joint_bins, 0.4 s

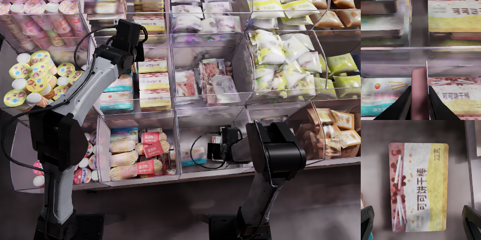R joints 4 123 33 18 5 5, 301 -273 57, 32 -6 -94, -4 -100 5, 98. L joints -20 133 122 -33 -19 -18, 602 121 354, 76 8 -65, 11 -99 1, 17. Camera 58 -25 971, 39 -6 -92, 0 -100 7

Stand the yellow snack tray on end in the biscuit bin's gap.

127 133 129 132 127 127 253 128 127 119 136 128 130 10
